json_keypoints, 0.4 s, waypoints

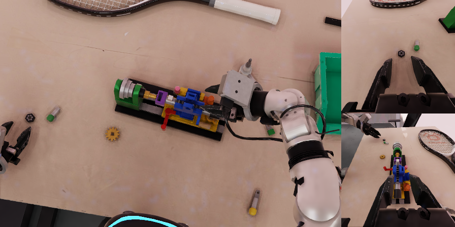R 355 -35 127, 7 85 -52, 100 -7 2, 32. L 231 355 35, 86 -11 -49, -13 -99 0, 40. Camera 81 -19 936, 27 6 -96, 22 -98 0
{"right": {"points": [346.4, -137.5, 189.3, 329.0, -33.5, 126.4, 381.2, -37.4, 127.2]}, "left": {"points": [127.5, 368.6, 93.6, 227.3, 325.0, 34.9, 235.1, 384.6, 34.6]}}

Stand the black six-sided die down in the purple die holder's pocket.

{"right": {"points": [346.5, -137.4, 189.4, 328.8, -33.4, 126.4, 381.6, -37.3, 127.3]}, "left": {"points": [156.9, 366.7, 67.9, 256.0, 321.4, 9.1, 264.9, 381.5, 9.2]}}
